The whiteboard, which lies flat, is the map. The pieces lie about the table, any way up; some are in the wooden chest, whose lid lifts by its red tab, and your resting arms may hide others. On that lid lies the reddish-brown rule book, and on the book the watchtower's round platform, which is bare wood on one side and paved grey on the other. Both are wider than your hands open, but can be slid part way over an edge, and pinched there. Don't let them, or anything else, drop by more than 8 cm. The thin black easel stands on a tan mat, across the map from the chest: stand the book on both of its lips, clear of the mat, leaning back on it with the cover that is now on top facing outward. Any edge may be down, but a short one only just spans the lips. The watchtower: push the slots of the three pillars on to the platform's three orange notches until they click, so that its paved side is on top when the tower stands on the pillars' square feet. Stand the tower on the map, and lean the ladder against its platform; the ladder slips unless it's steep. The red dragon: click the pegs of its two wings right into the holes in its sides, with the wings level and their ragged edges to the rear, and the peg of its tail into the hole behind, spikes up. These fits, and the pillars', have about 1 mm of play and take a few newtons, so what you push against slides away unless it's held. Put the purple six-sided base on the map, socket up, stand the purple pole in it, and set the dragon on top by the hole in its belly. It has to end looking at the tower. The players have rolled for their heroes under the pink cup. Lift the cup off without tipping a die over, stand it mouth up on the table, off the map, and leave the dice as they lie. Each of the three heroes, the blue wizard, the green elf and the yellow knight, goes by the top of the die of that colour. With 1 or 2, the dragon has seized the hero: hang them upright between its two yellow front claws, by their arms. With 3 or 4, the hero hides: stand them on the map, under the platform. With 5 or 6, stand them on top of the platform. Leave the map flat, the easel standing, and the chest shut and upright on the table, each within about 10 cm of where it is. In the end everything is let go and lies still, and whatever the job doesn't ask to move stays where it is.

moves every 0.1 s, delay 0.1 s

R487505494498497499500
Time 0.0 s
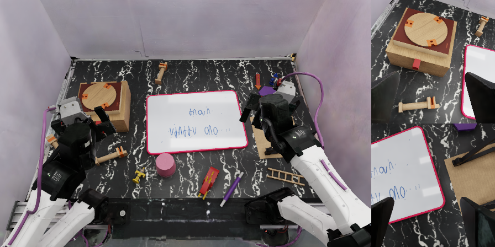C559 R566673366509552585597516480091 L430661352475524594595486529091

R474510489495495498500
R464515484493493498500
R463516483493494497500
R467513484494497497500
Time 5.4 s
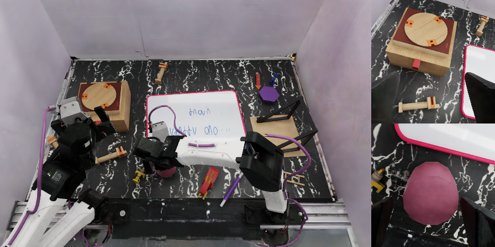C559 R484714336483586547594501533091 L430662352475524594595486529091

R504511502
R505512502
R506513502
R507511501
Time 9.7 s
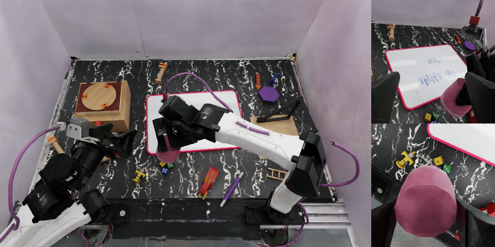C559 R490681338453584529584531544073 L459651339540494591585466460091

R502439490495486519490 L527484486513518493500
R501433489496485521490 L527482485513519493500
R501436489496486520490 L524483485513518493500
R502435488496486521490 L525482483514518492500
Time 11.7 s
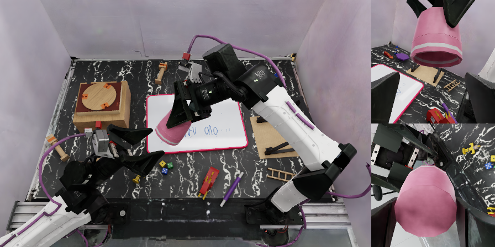C559 R496640336417555496545571554073 L484649329577462551544473414091

R500497499 L501492494503503497500
R500497500 L501495495502503497500
R500497500 L501497496502502498500
R500497500 L501498497
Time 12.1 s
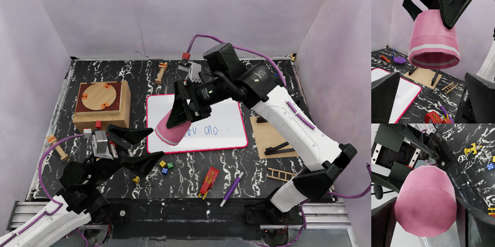C559 R496640335416555496544572554073 L484648328577459549541474413091

L501499498
hold
hold
hold
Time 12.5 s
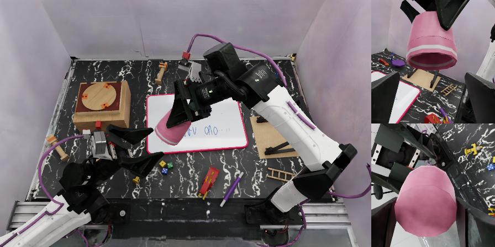C559 R496639335416554496544572554073 L484647327577457547540475412091

hold
L509499505499501501500
L516497509
L515496509
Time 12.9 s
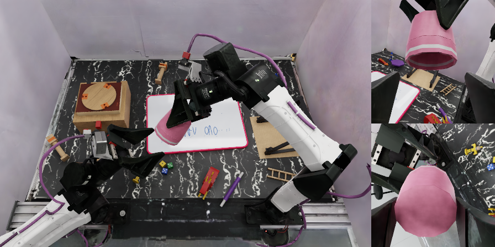C559 R496639335416554496544572554073 L486649328578459547539474412091

L513489509500500499500
L507476507503498495500
L505470506505498494500
L505470506505498494500
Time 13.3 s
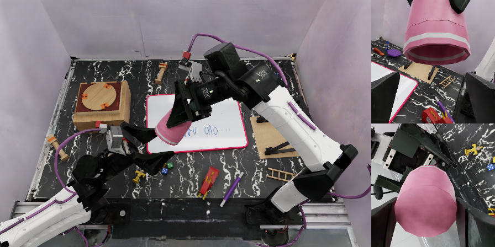C559 R496639335416554496544572554073 L492652330581465546538472412091

L503470507505497494500
L501470506505497494500
L501471505505497494500
L500472505504496494500
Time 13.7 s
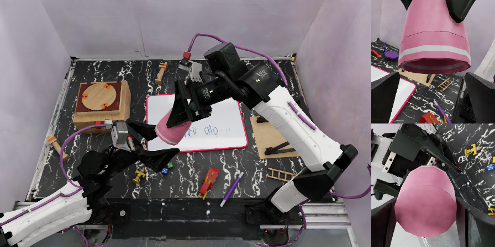C559 R496639335416554497544571554073 L495650332582464545537472411091

L501473506504496494500
L500474506504496495500
L497475506504496495500
L495477504504496495500
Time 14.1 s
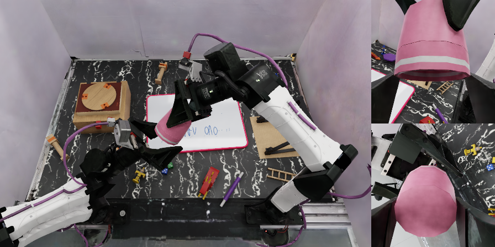C559 R496639335416554497544571554073 L497649332581464545537472411091

L494477503505496495500
L494477503505496495500
L494479503504496496500
L495481503504497497500
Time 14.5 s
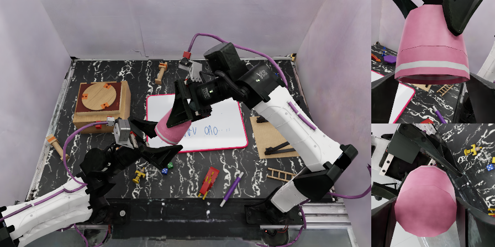C559 R496639335416554497544571554073 L497647333580462546537472411091

L496488502503497498500
L497495501
hold
hold
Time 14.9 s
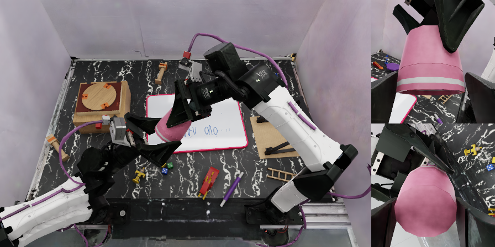C559 R496639335416554497544571554073 L495643333578458546538474412091

L501503500
L501504500
L501504500
L502504500
L501504500
L501503500
L501503500
L501503500
L501503500
L501503500
L501503500
L501503500
L501503500
L501503500
L501503500
L501503500499501501460
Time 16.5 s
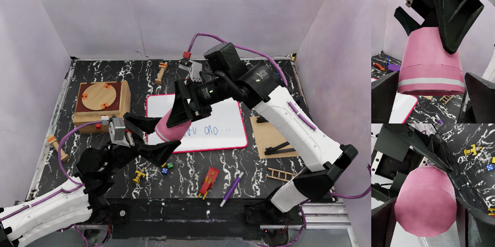C559 R496639335416554497544571554073 L495642333578458547539474412091

L501503500499501501460
L501503500499501501460
L501502500499501500460
L501502500499501500460
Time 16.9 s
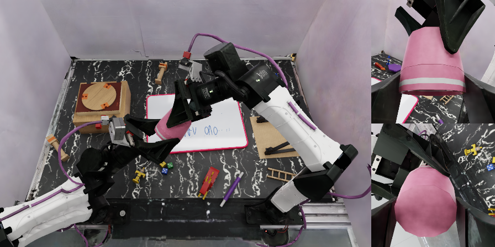C559 R496639335416554497544571554073 L495642334577458547539474412076

L501502500499501501460
L501502499
L502502499
L501502499
L501502499
L501502499
L501502499
L501502499
L501502499
L501502499
L501502499
L501502499
L501502500
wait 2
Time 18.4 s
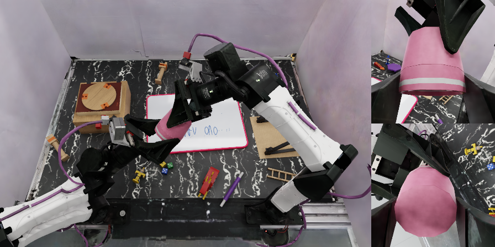C559 R496639335416555497544572554073 L495643333578458547539473412076

L501502500
hold
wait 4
R499500501501499501519
R499500501501499501519
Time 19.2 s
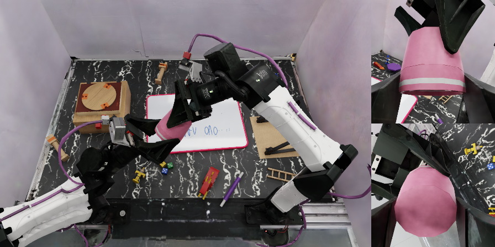C559 R496639335416555496545572554073 L495643333578458547539473412076

R499500501501499501518
R500501498 L497493501502498497490
R500501498 L496491502502497496490
R500501498 L496491502502497496490
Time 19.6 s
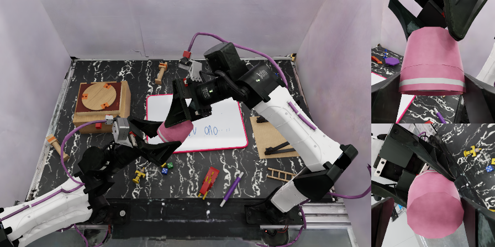C559 R496639336416554497544571555091 L496645333581462545537473411076

R500501498 L496491502502497496490
R511495498 L496491503502497496490
R521489498 L496491502502497496490
R531483498 L496492501502498496490
R538479495 L496491500503498496490
R531486490497499497500 L496491499503499496490
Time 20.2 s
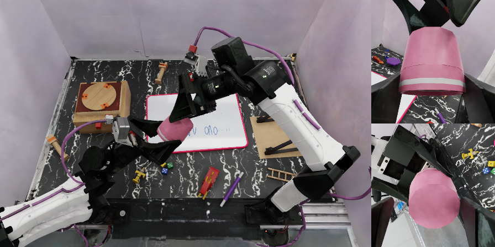C559 R500635339414552499542571557091 L496645334580462547539473412076

R521496486495498496500 L498494499502500498490
R512504485494498496500 L499498499
R509506487494498496500 L500500499
R507505489494499496500
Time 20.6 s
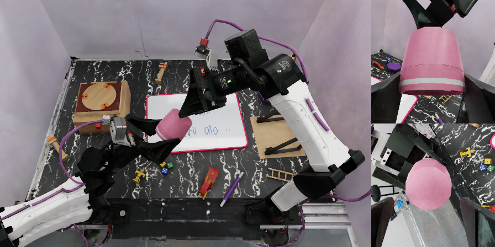C559 R505631339414551500542570557091 L496643334578458547539473412076

R507505489495499496500
R506504491495499497500
R504502494497500498500
R502500496
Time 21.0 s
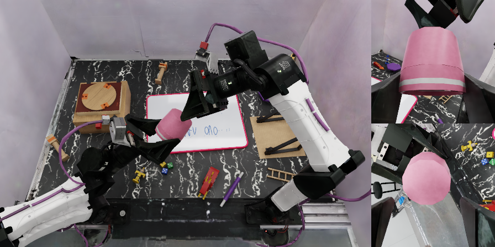C559 R506633337416554497544571555091 L495643333578458546538474412076

R501499498
hold
R500498500 L500502500
R500498501
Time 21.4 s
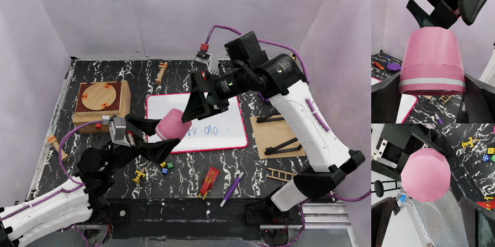C559 R506633336416554496544572554091 L495643333578458546538474412076

hold
L501502500
L501503500
L501502500
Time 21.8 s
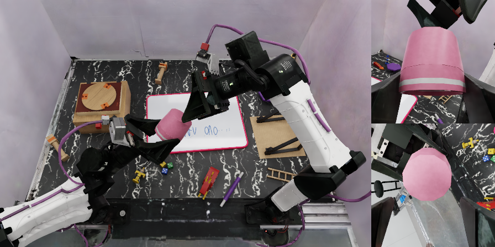C559 R507632336416554497544571555091 L495643333578458546538473412076

hold
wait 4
L488508499495500507490
L476516498491500513490
L466523497487500520490
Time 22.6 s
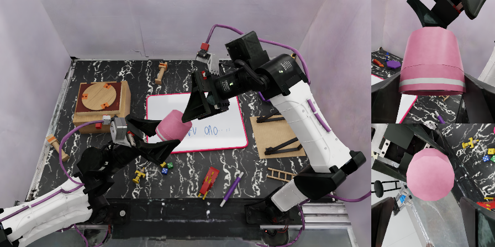C559 R507632336416554497544571555091 L494645334580462547540473412076

L462521493485501521490
L467527490481504524490
L470540490477506527490
L469544486475507527490
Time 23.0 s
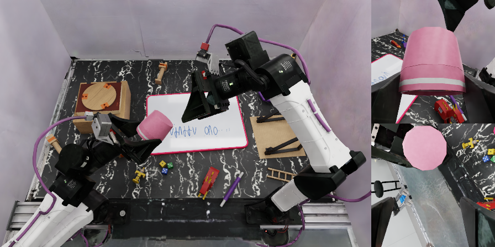C559 R506632336416554497544571555091 L481648335581480555550473417076

L468541482477509526490
L469536478479510525490
L470536477479512525490
L471537476478512524490
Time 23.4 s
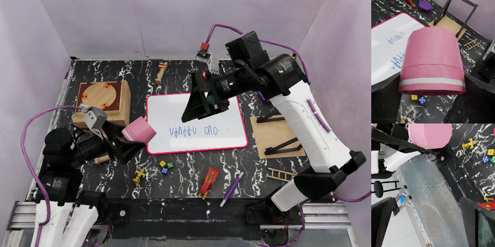C559 R506632336416554497544571555091 L468657335580513559560471425076

L470537474479512523490
L470536471480512521490
L470532470482512521490
L471528470484511521490
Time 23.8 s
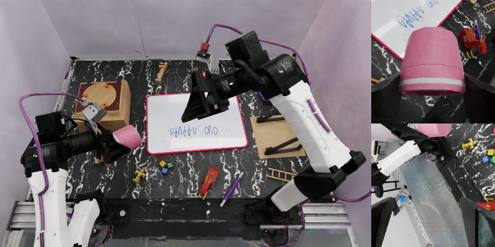C559 R506632336416554497544571555091 L455667334574544551565469431076

L469526472484510522490
L465525475484508524490
L462524478483507524490
L460524480483506524490
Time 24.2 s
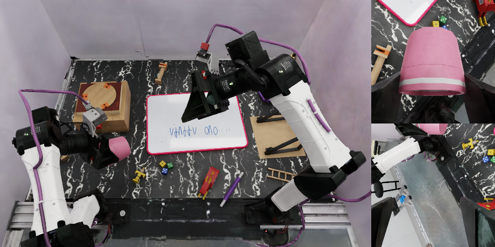C559 R506632336416554497544571555091 L445676330565565538568472432076

L459524481482505524490
L458523482482504525490
L457522483482503525490
L455521484482502526490
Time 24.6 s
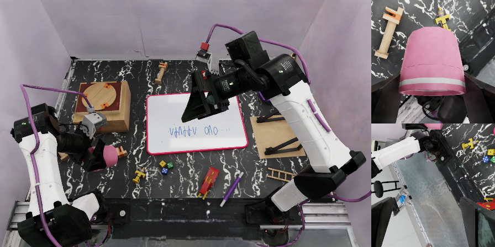C559 R506632336416554497544571555091 L434684327549583524571477434076

L454521485482502526490
L453522487482502526490
L453524487482502526490
L454525486481502526490
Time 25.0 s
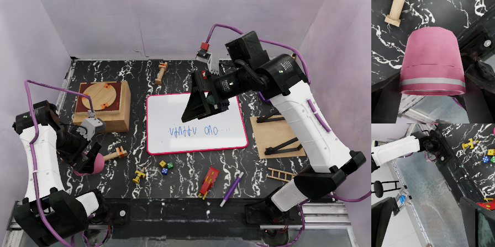C559 R506632336416554497544571555091 L421690325529595510575484436076

L454525485481501526490
L454523485481501526490
L454522486481501526490
L466514488485501520490
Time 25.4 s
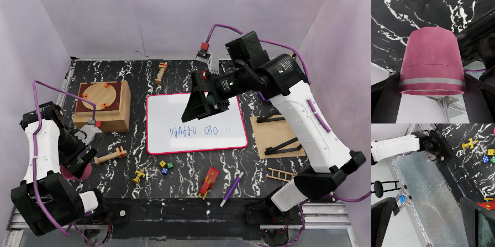C559 R506632336416554497544571555091 L408698323506600494577491437076

L469511489487500519490
L473509489488500517490
L475510488487500516490
L480508488488500513490
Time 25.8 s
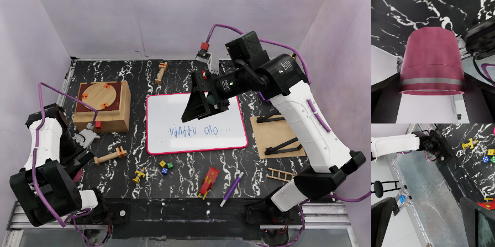C559 R506632336416554497544571555091 L400703323491598485578498437076

L485508489491500510490
L490507490493500508490
L493507490494499506490
L495507490493499505490
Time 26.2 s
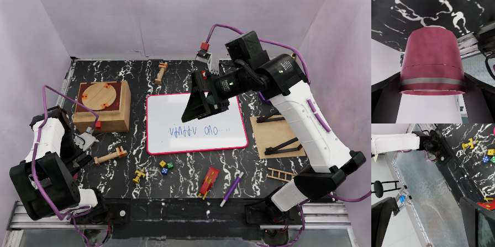C559 R506632336416554497544571555091 L396707322483597480578501437076

L495507490494499504490
L496507489494499504490
L496506489494500503490
L497503490494500503490
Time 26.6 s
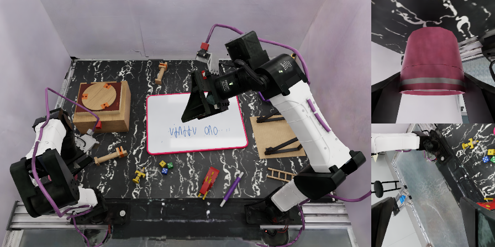C559 R506632336416554497544571555091 L395710322481596480578502437076

L498501490494500502490
L499499489494500502490
L499498488493500502490
L500498488493500502490
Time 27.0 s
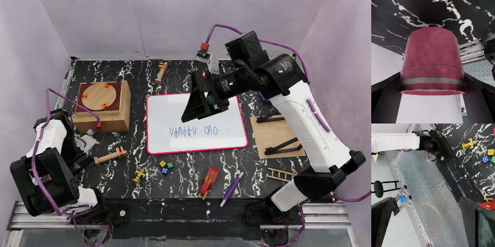C559 R506632336416554497544571555091 L394711323480596480578503437076

L500498488493500502490
L500498488494499501490
L501498489495499500490
L502498492496499500490
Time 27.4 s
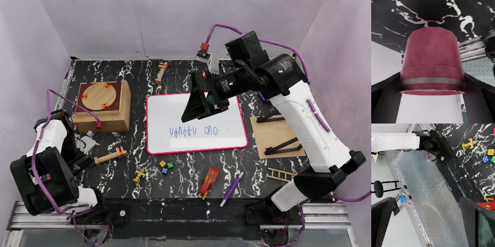C559 R506632336416554497544571555091 L394711321478595477578503437076

L502498495
L501499497
hold
hold
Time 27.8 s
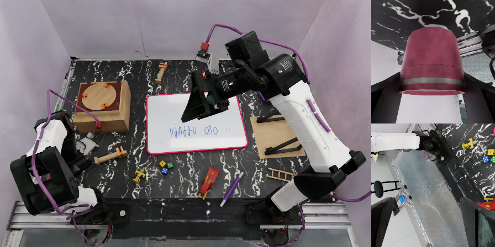C559 R506632336416554497544571555091 L394710319478594474578501438076

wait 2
L500507502
L500512502
L500515502
L498514505
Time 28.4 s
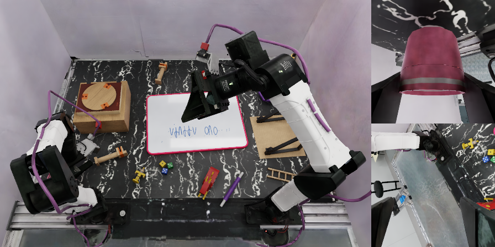C559 R506632336416554497544571555091 L395712318479594472578499438076

L497512508504501501490
L497511509504501501490
L497511508504501501490
L497511507503501501490
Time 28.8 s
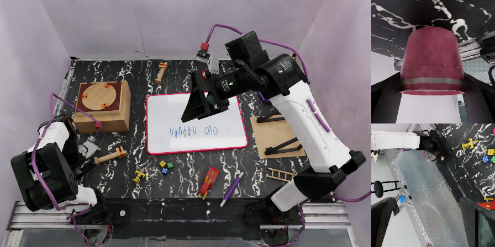C559 R506632336416554497544571555091 L395715318479594472578498438076

L497509507503501501490
L497508507503501501490
L497505507503501501490
L497505507503501501490
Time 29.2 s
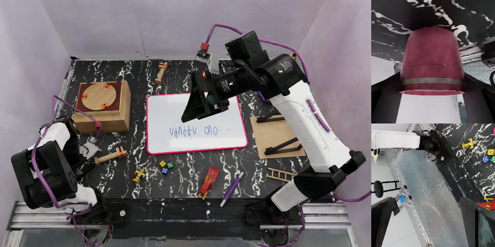C559 R506632336416554497544571555091 L395717318479594472578498438076

L497505507503501501490
L498505507503501501490
L498505507503501501490
L498505507503501501490
L498504506
L499504506
L499504506503500500514
L499504506503500500508
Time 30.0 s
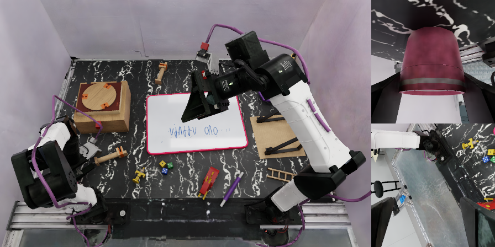C559 R506632336416554497544571555091 L394717318478593472578499437076

L499504506503500500507
L500501504
hold
hold
